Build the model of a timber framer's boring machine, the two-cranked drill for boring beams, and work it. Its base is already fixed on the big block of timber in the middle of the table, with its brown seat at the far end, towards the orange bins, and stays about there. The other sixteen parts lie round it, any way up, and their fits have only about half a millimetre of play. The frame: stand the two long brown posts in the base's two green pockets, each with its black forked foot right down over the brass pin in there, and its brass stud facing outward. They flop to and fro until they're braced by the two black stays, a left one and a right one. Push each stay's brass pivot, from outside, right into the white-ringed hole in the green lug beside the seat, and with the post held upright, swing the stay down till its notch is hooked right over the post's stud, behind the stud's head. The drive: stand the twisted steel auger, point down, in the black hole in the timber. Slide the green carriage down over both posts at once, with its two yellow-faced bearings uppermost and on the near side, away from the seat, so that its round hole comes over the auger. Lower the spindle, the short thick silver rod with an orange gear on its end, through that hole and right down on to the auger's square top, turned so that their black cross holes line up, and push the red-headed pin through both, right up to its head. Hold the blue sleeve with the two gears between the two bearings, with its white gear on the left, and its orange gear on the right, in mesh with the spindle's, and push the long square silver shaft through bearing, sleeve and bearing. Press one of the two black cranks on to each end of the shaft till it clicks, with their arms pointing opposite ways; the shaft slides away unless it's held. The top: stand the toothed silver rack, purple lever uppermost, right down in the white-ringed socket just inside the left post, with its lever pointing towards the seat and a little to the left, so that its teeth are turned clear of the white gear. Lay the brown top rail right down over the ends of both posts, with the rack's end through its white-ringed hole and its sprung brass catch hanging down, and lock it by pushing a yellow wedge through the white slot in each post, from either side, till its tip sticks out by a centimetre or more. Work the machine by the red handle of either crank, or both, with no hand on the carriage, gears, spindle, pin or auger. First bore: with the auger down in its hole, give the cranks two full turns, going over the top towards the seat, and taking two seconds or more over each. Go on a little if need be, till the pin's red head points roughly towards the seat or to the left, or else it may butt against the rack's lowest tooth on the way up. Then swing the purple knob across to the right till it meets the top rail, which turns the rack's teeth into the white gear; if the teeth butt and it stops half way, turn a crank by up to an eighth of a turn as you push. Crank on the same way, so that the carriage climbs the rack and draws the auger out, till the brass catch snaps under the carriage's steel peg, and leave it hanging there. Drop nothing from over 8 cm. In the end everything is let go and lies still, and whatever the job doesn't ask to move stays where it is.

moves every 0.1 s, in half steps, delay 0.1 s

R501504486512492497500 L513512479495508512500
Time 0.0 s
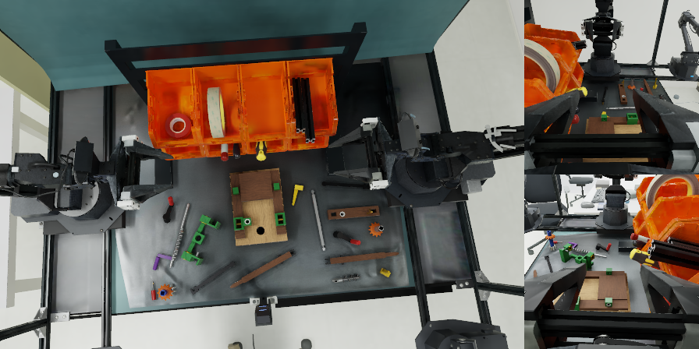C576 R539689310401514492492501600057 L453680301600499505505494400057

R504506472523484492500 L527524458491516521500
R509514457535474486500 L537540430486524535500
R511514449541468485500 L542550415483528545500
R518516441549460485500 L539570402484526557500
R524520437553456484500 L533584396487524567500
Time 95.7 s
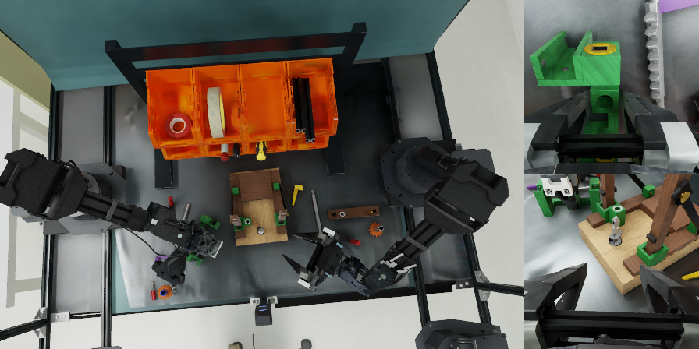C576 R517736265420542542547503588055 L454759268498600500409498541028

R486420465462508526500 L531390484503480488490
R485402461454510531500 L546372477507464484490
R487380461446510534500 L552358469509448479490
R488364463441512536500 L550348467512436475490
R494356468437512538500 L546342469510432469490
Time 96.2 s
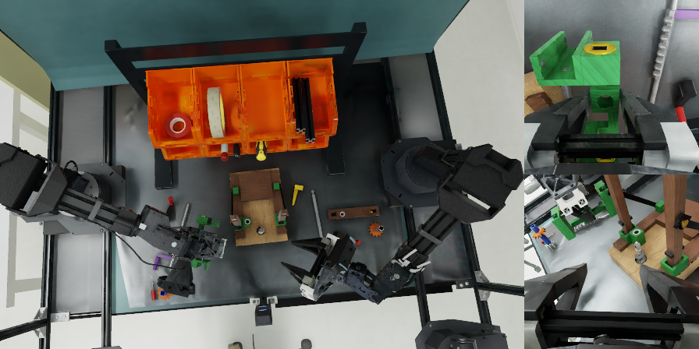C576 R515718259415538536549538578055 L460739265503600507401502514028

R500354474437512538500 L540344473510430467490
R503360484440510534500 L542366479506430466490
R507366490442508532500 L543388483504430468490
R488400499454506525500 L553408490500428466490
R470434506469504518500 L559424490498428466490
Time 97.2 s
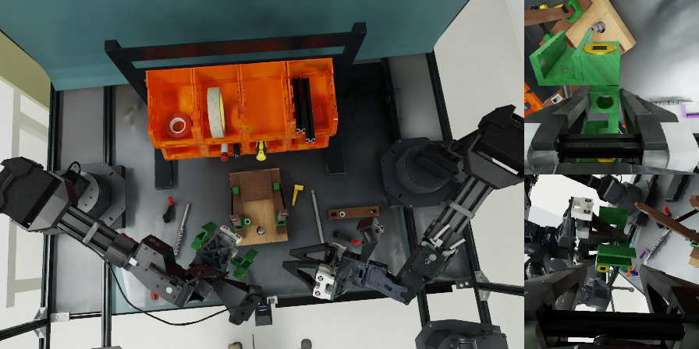C576 R513685257408528527536585538055 L482703260522593529457536417028

R492492497 L562440502489430459490
R494492498 L558442502489434459490
R496494500 L554440506487434457490
L546446507489444461490
L538448507488450465490
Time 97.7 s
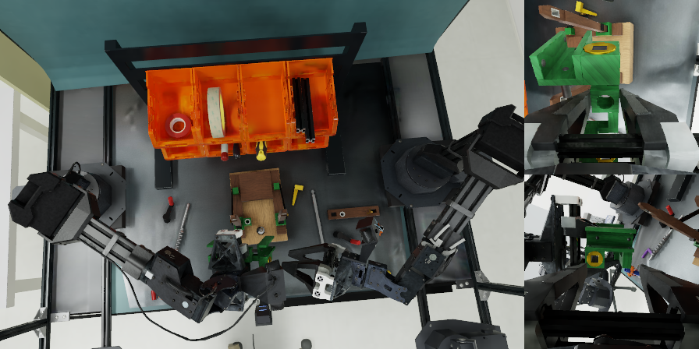C576 R512684257407527526535586538055 L493696259529589536516532407028

L526460508494470476490
L513466509497488486490
L507474509501496490490
L507472509501498490490
L506474506501498492490
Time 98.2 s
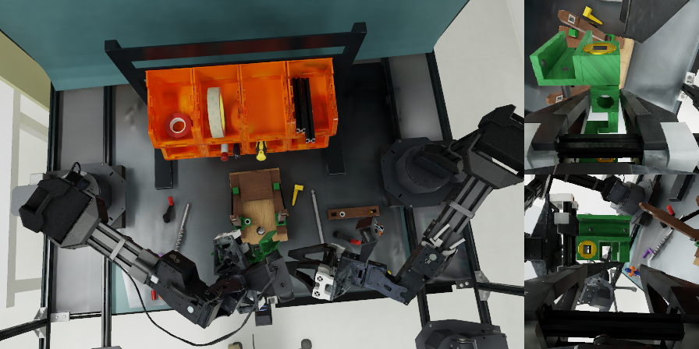C576 R512684257407527526535586538055 L497693259531587538534527410028

L505474508501498492490
L506478506500498494490
L502484504
L500490504
L500494502
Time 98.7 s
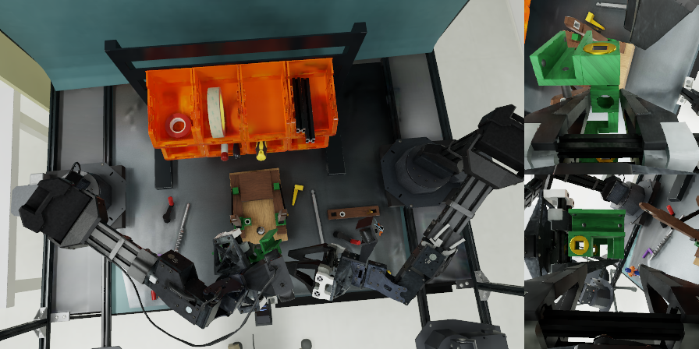C576 R512684257407527526535586538055 L497691260533586539535527410028

L500494502
L500494502
L500494502
L500496502
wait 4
R480518501504500500472
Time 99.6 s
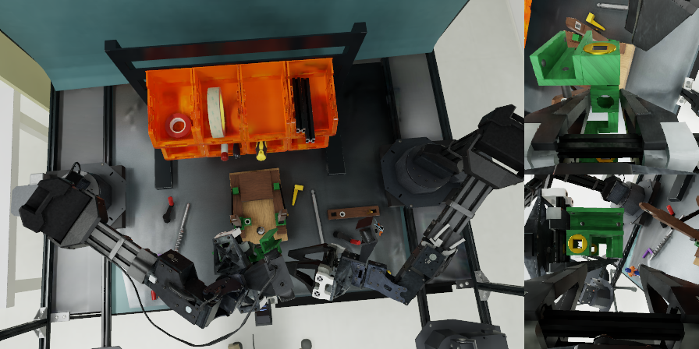C576 R512684257407527526535586538055 L497690260534586539536527410028

R462534501506500500472
R451534507504502500483
R451526513
R461516509
R469512508
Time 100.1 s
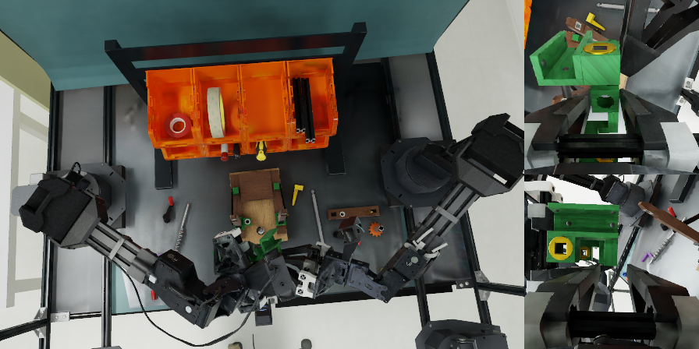C576 R505688258407526527535585539027 L497690260534586539536527410028

R480508505
R486506503
R492494505
R497482508498502502500
R499484508
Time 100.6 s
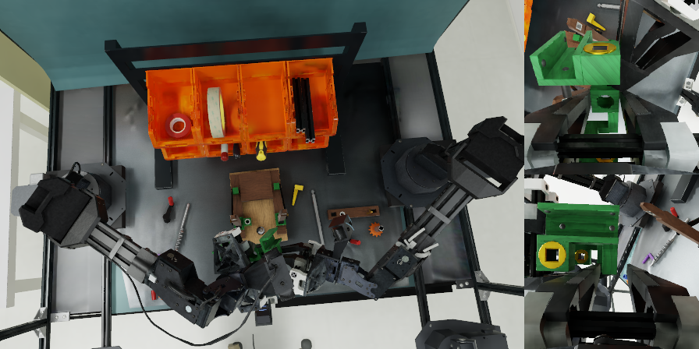C576 R501689258407526526535585539027 L497690260534586539536527411028

R499488508
R499488510
R499488510
R499488510
R499488510
R499488508
R500490506
R498492506 L498502496
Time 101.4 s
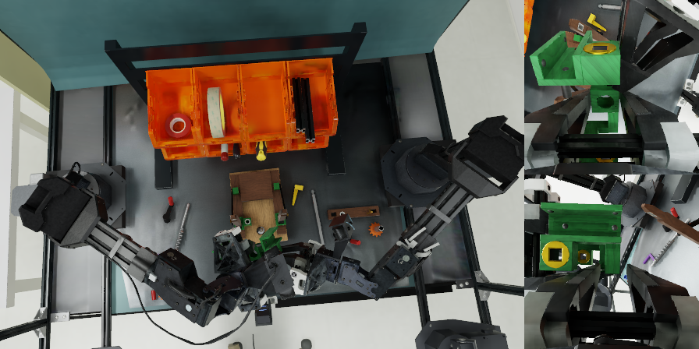C576 R501688259407526526535585539027 L498690261534586539536526411028

R498496506 L498504496
R498496504 L498504496
R498496504 L498504496
L498504496
L498504496
L498504496
L498504496
L498504496
L498504496
L498504496
L498504496
L498504496
L498506498
L498504498
hold
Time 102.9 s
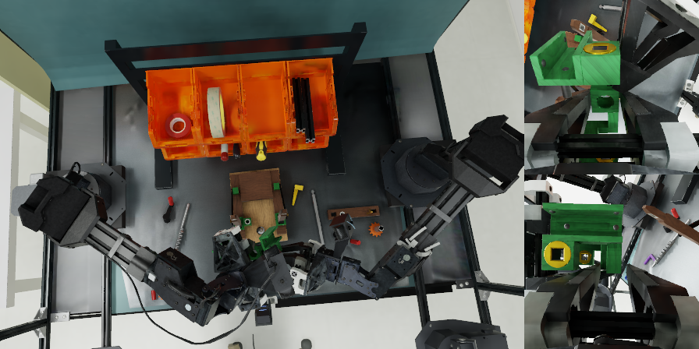C576 R501688259407526527535585539026 L498689261534585539537526411028

hold
hold
R500500502500500502473
R500500502500500502474
R500504502498500500487
R500504500500500500489 L502502496
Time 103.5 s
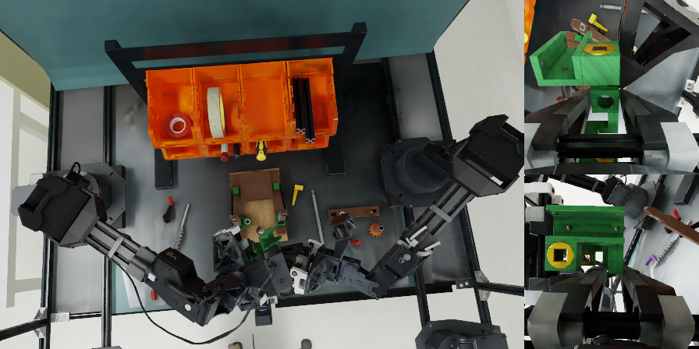C576 R501687259407525527534586538012 L497689261534585539537527411028

R500504502500500500489 L502502496
R500504500500500500489
R500504500
R500504502 L500504496
R500504500
L502502496
L502502496
L502502496
hold
R500504502
hold
L502502496
L502502496
L500504496
hold
L502502496
L502502496
L502502496
L500502496
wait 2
L500500496498502500514
L500500496498502500512
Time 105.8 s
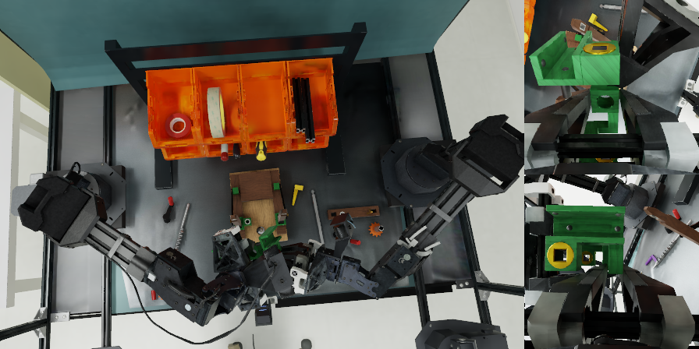C576 R501687259407525527534586538012 L497689261534586539537527411028

L502502498500502500509
R502500496
R502502496
R502500496
R503508492502498498490 L492480493
R503516488504498498490 L485464485
R503514488 L479444479500498498516
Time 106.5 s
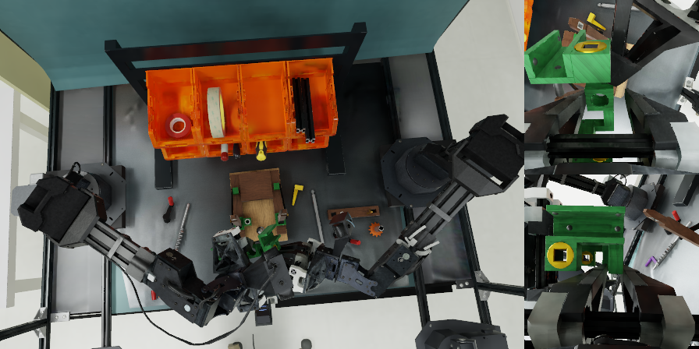C576 R501687260407525527534586538012 L497689260534586539535527410039

R503514488 L480438477500496498516
R502520504498504504490 L487460491500496500510
R503526516491510511490 L499480514500494500500
R502514528480514525490 L508492527502492498500
R502500532473516536490 L510496529502492498500
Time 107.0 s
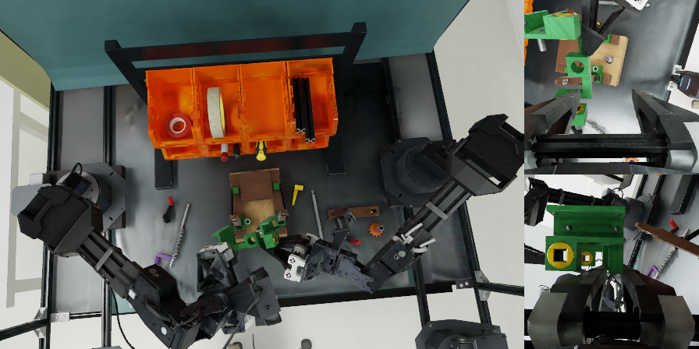C576 R500688266408521534532590530012 L492680253535586537533526409055

R512502531467512544490 L510496529502492500500
R522506528463510546490 L510496529502492500500
R523534510472502534490 L508498525500492500500
R520554497482498523490 L505498516
R513548483495494510490 L502498506
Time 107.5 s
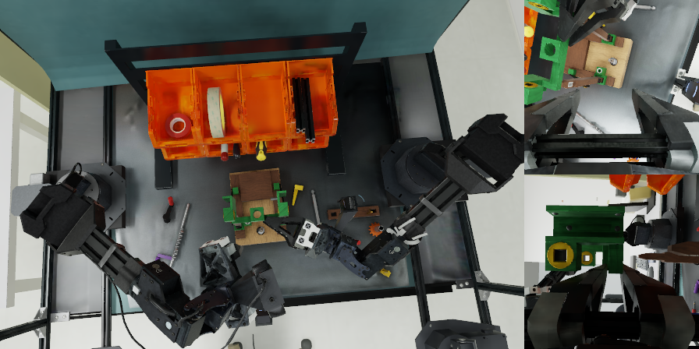C576 R502689277410503543503600499012 L493680256534586539535526410055

R508532476504492500490
R506518474506492498490
R506516474504492498490
R506516472504492496490
R506516474504494496490
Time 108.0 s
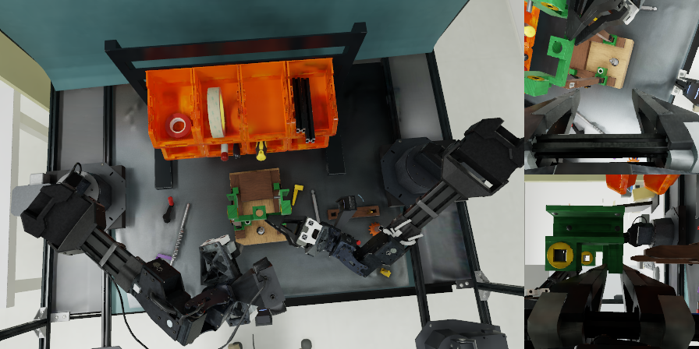C576 R503692278410500543499600497012 L493680256533586539536526410055

R503514478504494496490
R505510480502496498490
R503504490
R500502496
hold
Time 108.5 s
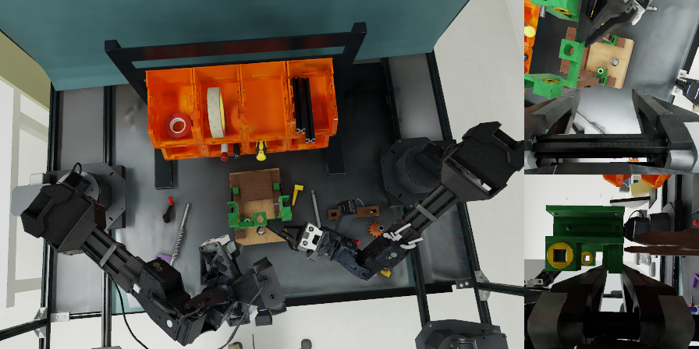C576 R504694275409501540500600498012 L493680256534586539536526410055

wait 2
R498498494
R497498488
R495496482496500502490
R495496482
R497496488
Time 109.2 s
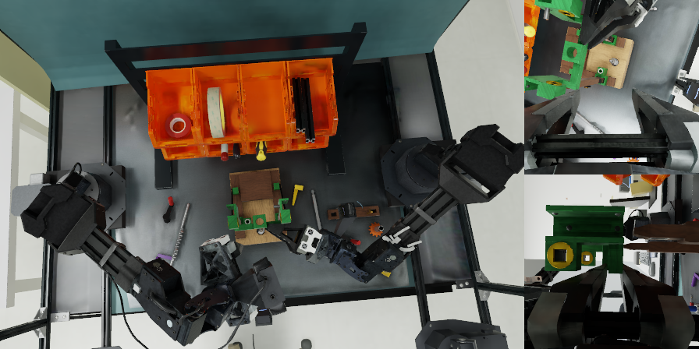C576 R503695273409501541500600499012 L493680256534586539536526410055

R498496494
R500500500
R504504502500500500490
R504506502
R502506502
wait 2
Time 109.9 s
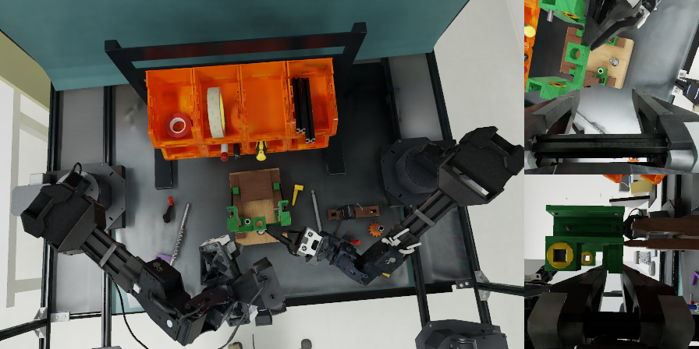C576 R503695272409501541500600498012 L493680256534586539536526410055

R502504500
hold
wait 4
R500504500
R498508500502500498490
R498512498
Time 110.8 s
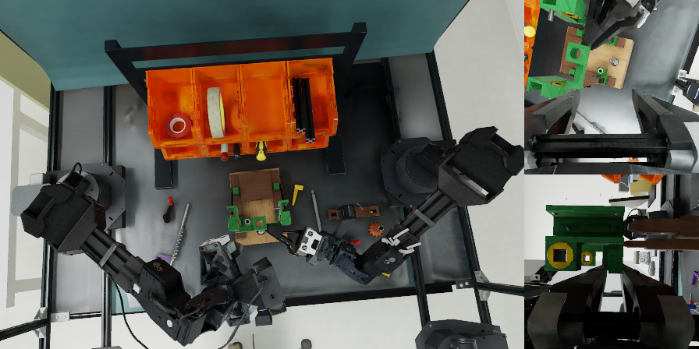C576 R503696273409501541500600498012 L493680256534586539536526410055

R498516498
R500516498
R500516500
R500516500
R500516502
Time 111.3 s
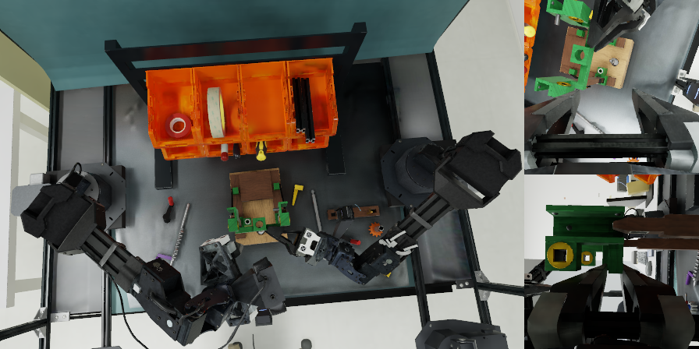C576 R503699272409502541501600499012 L493680256534586539536526410055

R500516500
R500518500
R500516500
R500518502
R500516500
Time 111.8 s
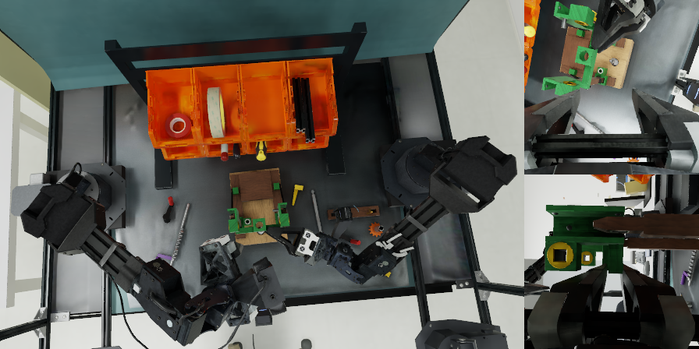C576 R503703272409502541501600499012 L493680256534586539536526410055

R500508500
R500510500
R500512500
R500516500
R500516500
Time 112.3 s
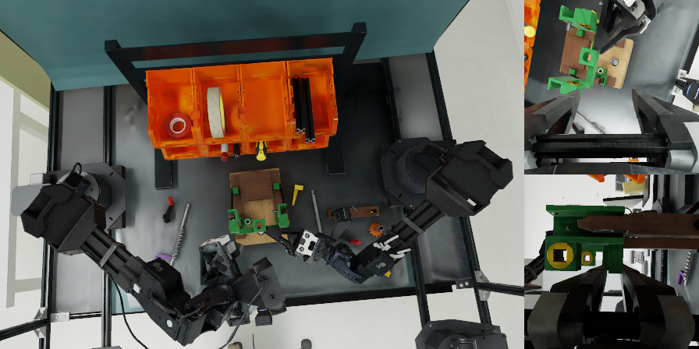C576 R503706272409501540501600499012 L493680256534586539536526410055

R500516500
R502518502
R502518502
R500516502
R500516500
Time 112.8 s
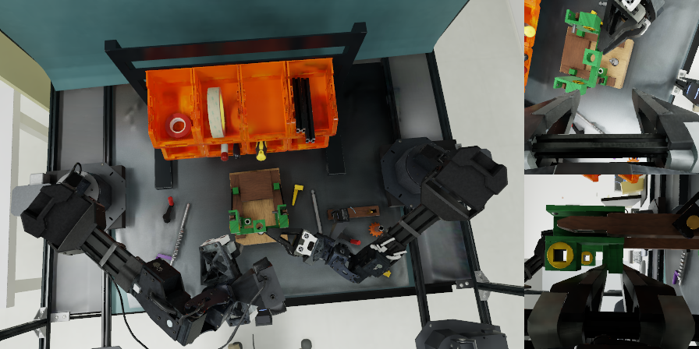C576 R503710272409501540501600499012 L493680256534586539536526410055

R500518500
R500516502
R500514502
R502516502
R502512504
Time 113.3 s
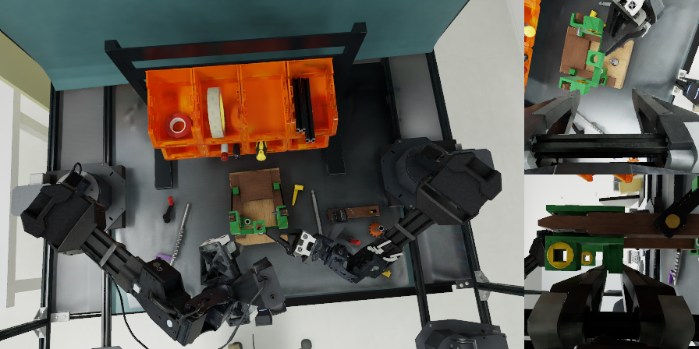C576 R503713272409501540501600499012 L493680256534586539536526410055

R502512502
R500514502
R500516502
R500516502
R500516502
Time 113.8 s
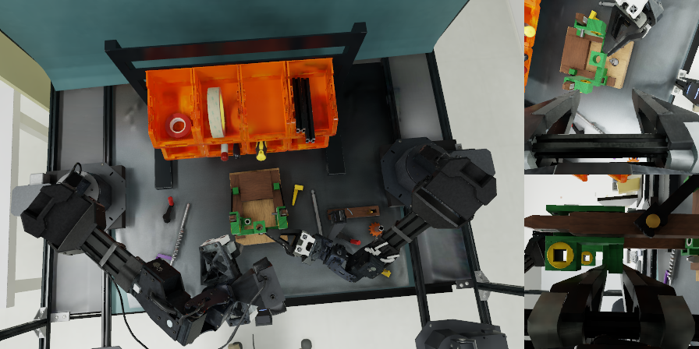C576 R503717272409501540501600499012 L493680256534586539536526410055

R500516504
R502516504
R502516502
R500516502
R500516502
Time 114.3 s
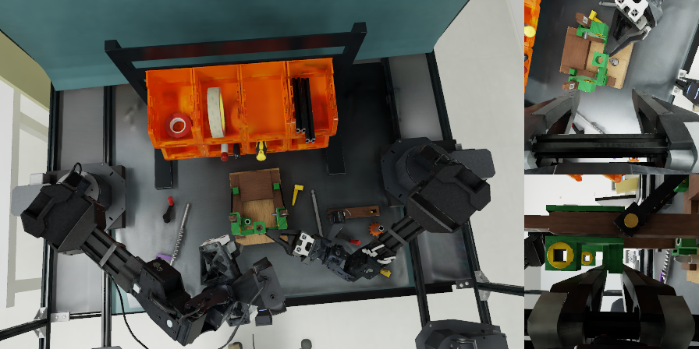C576 R503720272409501540501600499012 L493680256534586539536526410055

R500514502
R500516502
R500514502
R500510502
R500510502
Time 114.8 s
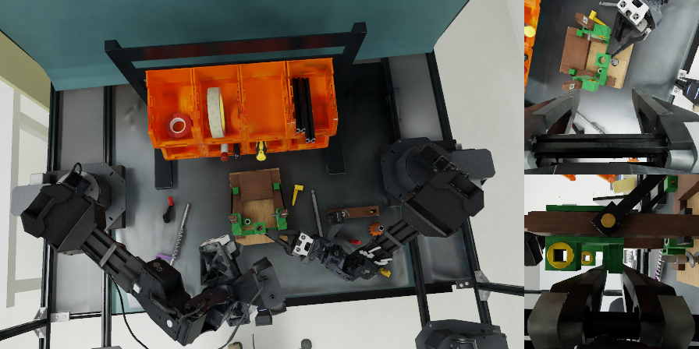C576 R503724272408501540501600499012 L493680256534586539536526410055

R500512502
R500514502
R500512502
R500512500
R500512500
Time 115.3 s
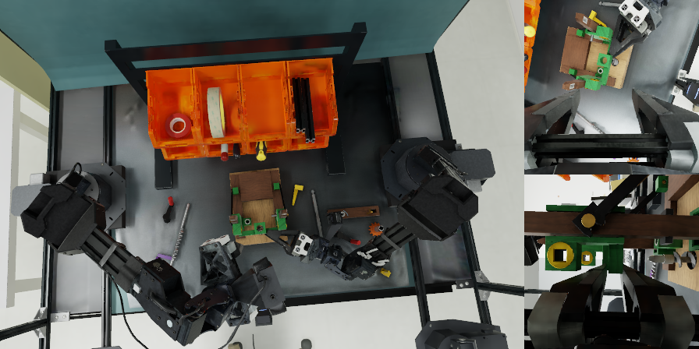C576 R503728272408502540501600499012 L493680256534586539536526410055

R498512502
R498512500
R498506502
R498504500
R498506500
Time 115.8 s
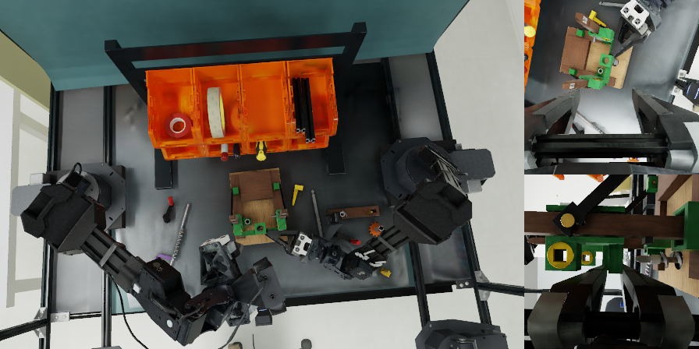C576 R503731272408502540502600500012 L493680256534586539536526410055

R498512502
R498512500
R498510500
R498510500
R498510502
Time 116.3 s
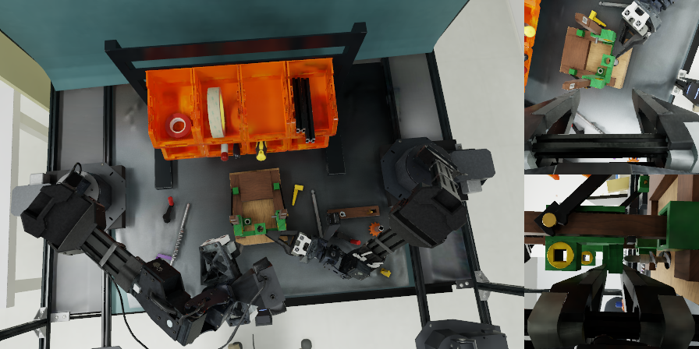C576 R503734272408501540501600500012 L493680256534586539536526410055

R498514500
R498514502
R500500500500500500490
R500500500
hold
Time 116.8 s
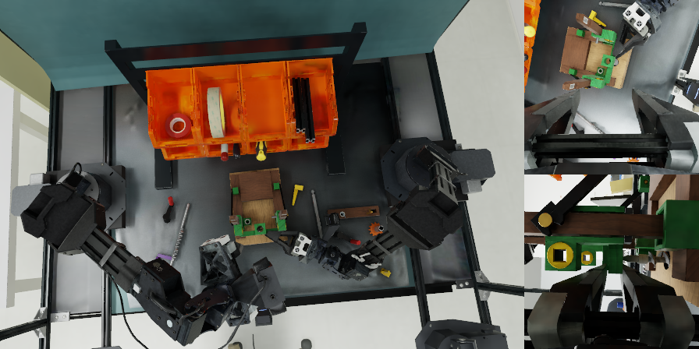C576 R503735272408499540499600500012 L493680256534586539536526410055

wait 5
R500500500500500500514
R500502500500500500512
R500500500500500500509
hold
hold
hold
R525490492498502502500
R548480479496502504500
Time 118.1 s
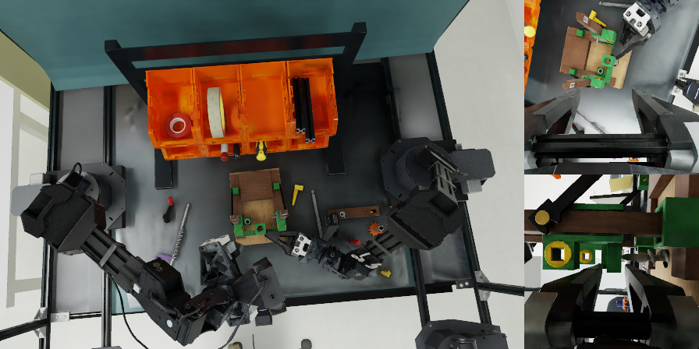C576 R503735272408500540500600500022 L493680256534586539536526410055

R539466455498480494500
R520448435501460484500
R508436434507444478533
R506432436512438477533
R524434436520432477520
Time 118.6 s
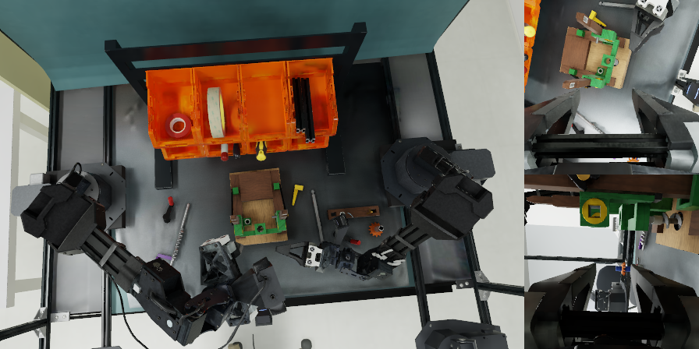C576 R510728261402509517510599504043 L493680256534586539536526410055

R540438439523428482500
R562448448529428486500
R575456457535430490500
R588466470540432495500
R598476481542432497500
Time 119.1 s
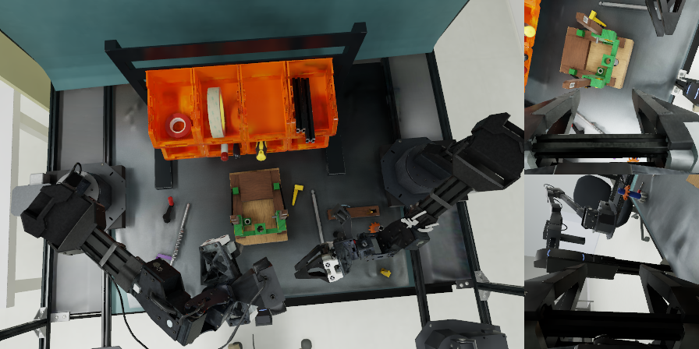C576 R522718248409525468513593533055 L493680256534586539536526410055

R604490499546434501500
R607502511548436503500
R609518523552440506500
R610530532554442508500
R617544512547444489500
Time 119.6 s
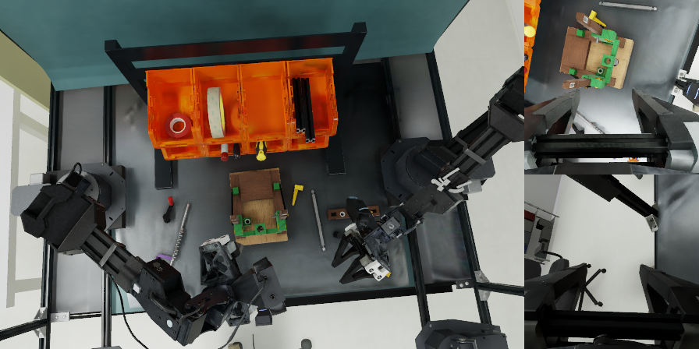C576 R546718249432542439487574566055 L493680256534586539536526410055

R625552486540448471500
R630564499547454459500
R627566521555460460500
R600554557564472470500
R583544582571476481500
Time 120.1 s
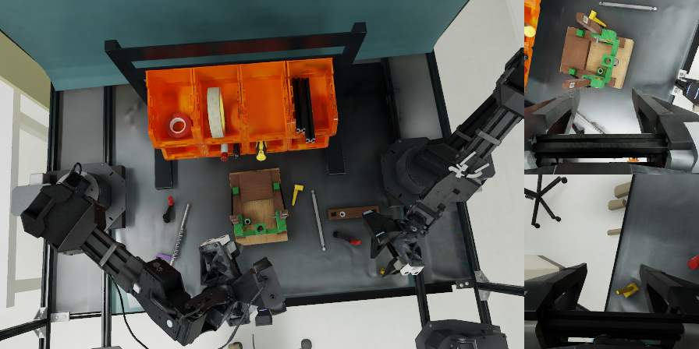C576 R575732253470577444475551582055 L493680256534586539536526410055

R551526602575486493500
R530512612574494501500
R506520591556500506500
R492536566542502507500
R490532535524504504500
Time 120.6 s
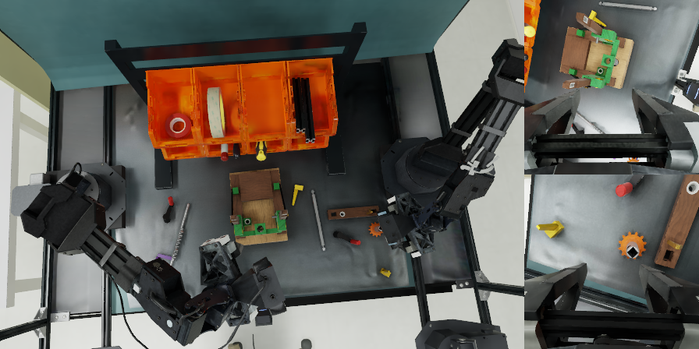C576 R585740274477596486470507595055 L493680256534586539536526410055

R495518518512502501500
R498506504
R498504502
hold
hold
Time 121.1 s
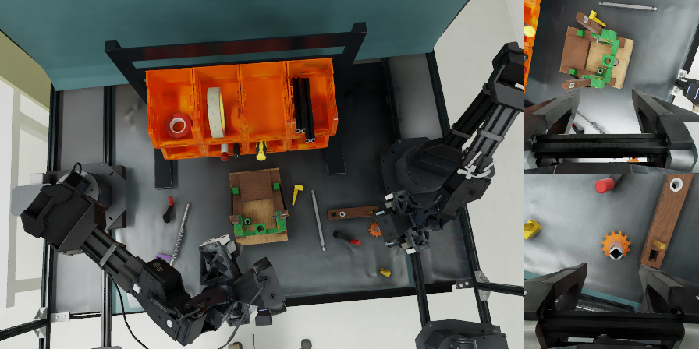C576 R584743277476597492470500595055 L493680256534586539536526410055

hold
hold
hold
hold
R498498498
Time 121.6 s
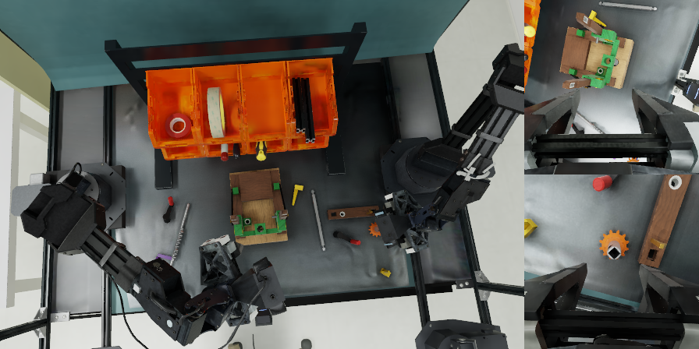C576 R584744278476597494470499595055 L493680256534586539536526410055

hold
R490516497498502502475
R482534497498502502475
R484546497498502500486
R488552503
R494544506
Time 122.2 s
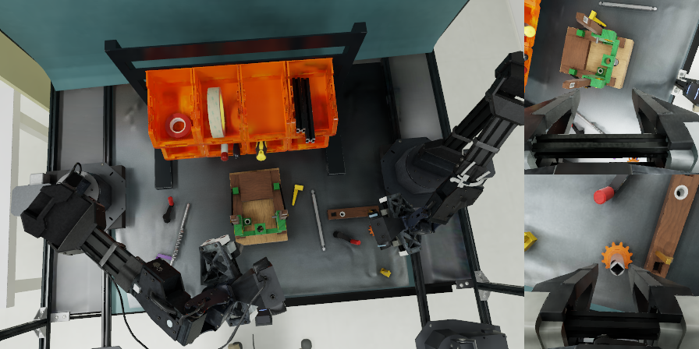C576 R581748276475597492472501596031 L493680256534586539536526410055

R497536508
R499524508
R501518508
R505512508502498500500
R507508509
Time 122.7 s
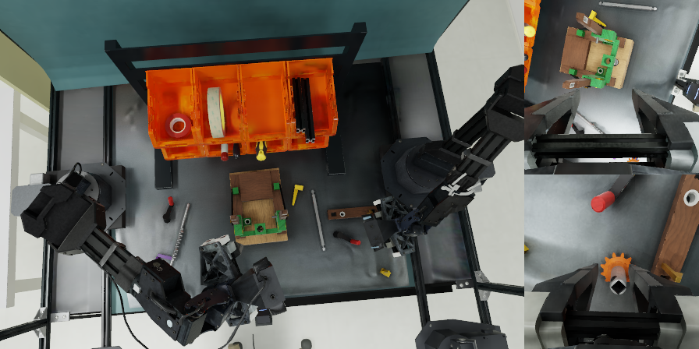C576 R579754275475597492472501596031 L493680256534586539536526410055

R509506509
R509506509
R511508511
R509506509
R510506507
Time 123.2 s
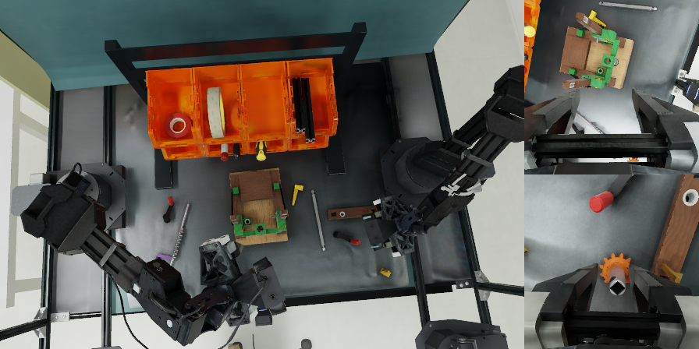C576 R580754275475596492472501596031 L493680256534586539536526410055

R506504506
R504504504
hold
hold
hold
